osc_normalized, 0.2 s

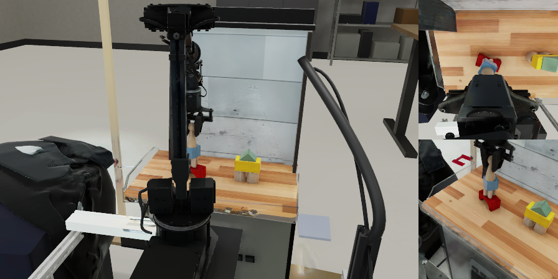R 303 53 127, 0 0 -100, -3 -100 0, 19. Camera -488 -131 451, 90 16 -39, 18 -98 1

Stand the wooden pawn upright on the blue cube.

[0.001, 0.000, 0.001, 0.000, 0.000, 0.000, 1.00]
